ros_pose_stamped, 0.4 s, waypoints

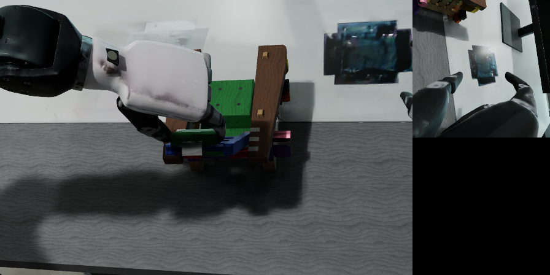R 482 -250 185, 69 47 -55, 68 -14 72, 54, tips 3 79 175, 4 155 186, -7 91 119, -28 92 121, -46 95 119. L 362 1 209, 5 3 -100, 5 -100 -2, 53, tips 14 94 165, 16 169 170, 22 103 108, 41 105 108, 58 110 105. Camera -27 -184 720, 58 25 -77, 16 -97 -19
right_pose: {position: {x: 0.4817, y: -0.2505, z: 0.1849}, orientation: {x: 0.596, y: 0.648, z: 0.462, w: 0.105}}
right_gripper: {position: 0.0545}
right_thumb: {thumb_x: 0.0026, thumb_y: 0.0792, thumb_z: 0.1747}
right_index: {index_x: 0.0044, index_y: 0.1553, index_z: 0.1856}
right_middle: {middle_x: -0.0074, middle_y: 0.0906, middle_z: 0.1191}
right_ring: {ring_x: -0.0275, ring_y: 0.0923, ring_z: 0.1215}
right_little: {little_x: -0.0459, little_y: 0.0950, little_z: 0.1193}
left_pose: {position: {x: 0.3624, y: 0.0010, z: 0.2086}, orientation: {x: -0.999, y: -0.026, z: -0.023, w: 0.013}}
left_gripper: {position: 0.0529}
left_thumb: {thumb_x: 0.0135, thumb_y: 0.0944, thumb_z: 0.1654}
left_index: {index_x: 0.0157, index_y: 0.1690, index_z: 0.1697}
left_middle: {middle_x: 0.0217, middle_y: 0.1028, middle_z: 0.1079}
left_ring: {ring_x: 0.0413, ring_y: 0.1054, ring_z: 0.1084}
left_little: {little_x: 0.0579, little_y: 0.1099, little_z: 0.1046}

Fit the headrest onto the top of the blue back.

right_pose: {position: {x: 0.4815, y: -0.2503, z: 0.1849}, orientation: {x: 0.596, y: 0.648, z: 0.462, w: 0.104}}
right_gripper: {position: 0.0598}
right_thumb: {thumb_x: 0.0025, thumb_y: 0.0799, thumb_z: 0.1746}
right_index: {index_x: 0.0044, index_y: 0.1550, index_z: 0.1856}
right_middle: {middle_x: -0.0073, middle_y: 0.0906, middle_z: 0.1191}
left_pose: {position: {x: 0.3670, y: 0.0002, z: 0.2008}, orientation: {x: -0.999, y: -0.014, z: -0.037, w: 0.012}}
left_gripper: {position: 0.0049}
left_thumb: {thumb_x: 0.0135, thumb_y: 0.0942, thumb_z: 0.1655}
left_index: {index_x: 0.0157, index_y: 0.1684, index_z: 0.1698}
